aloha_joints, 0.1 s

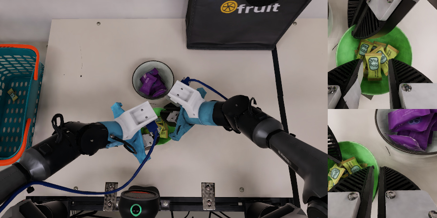R joints 22 97 -43 74 31 -95, 286 -27 194, 22 64 -74, 85 -49 -17, 6. L joints -42 87 -42 -36 24 50, 231 18 211, 23 -50 -83, -87 -49 5, 33. Camera 109 -25 847, 27 1 -96, 0 -100 -1
[-0.726, 1.510, -0.737, -0.636, 0.412, 0.876, 0.35, 0.390, 1.693, -0.752, 1.299, 0.536, -1.663, 0.07]

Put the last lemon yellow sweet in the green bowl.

[-0.726, 1.510, -0.738, -0.635, 0.412, 0.875, 0.36, 0.390, 1.693, -0.752, 1.299, 0.536, -1.663, 0.00]
